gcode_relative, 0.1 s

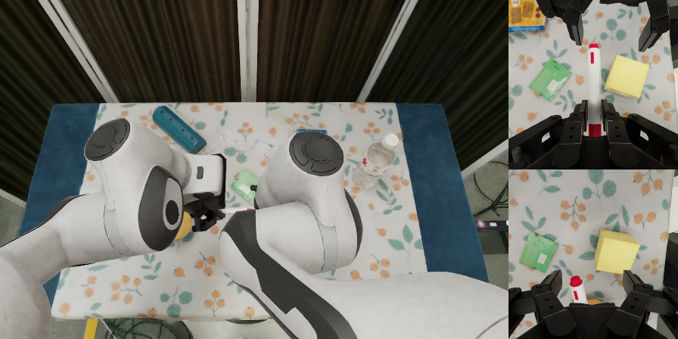R 380 -43 173, 1 19 -98, -99 14 2, 71. L 402 49 177, 0 -34 -94, -100 0 0, 16. Camera 188 -31 876, 40 0 -92, 0 -100 0

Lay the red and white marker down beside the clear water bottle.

T1 G91 G1 X9.5 Y-5.7 Z11.7 A2.4 B-0.8 C2.3 S55.1
T2 G91 G1 X2.2 Y-7.0 Z-0.1 A0.0 B0.0 C0.0 S0.0
